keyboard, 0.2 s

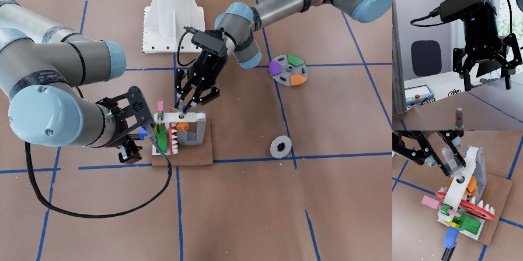R -134 566 261, 15 92 36, 43 27 -86, 86. L -12 568 339, -51 27 -82, -85 1 53, 22. Camera 804, 4 90 43, 100 -4 0

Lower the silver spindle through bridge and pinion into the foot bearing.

L> f4 x22
